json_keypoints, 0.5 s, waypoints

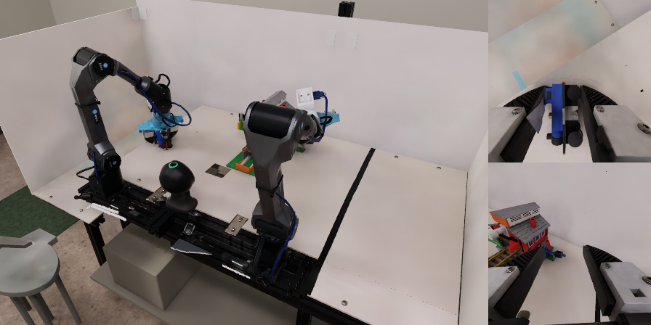R 404 -221 339, 91 25 -33, 35 -89 28, 70. L 292 333 165, 27 42 -86, 84 -55 0, 54. Camera -543 -509 840, 71 40 -57, 49 -87 0
{"right": {"points": [294.5, -250.7, 378.8, 387.9, -180.5, 326.2, 419.2, -260.9, 351.3]}, "left": {"points": [259.3, 282.9, 269.0, 323.1, 313.3, 165.3, 261.3, 353.5, 165.3]}}

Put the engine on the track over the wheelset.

{"right": {"points": [271.8, -222.2, 395.0, 362.9, -157.2, 337.3, 393.4, -222.6, 362.4]}, "left": {"points": [260.0, 283.1, 288.9, 306.6, 324.6, 185.2, 279.1, 342.5, 185.2]}}
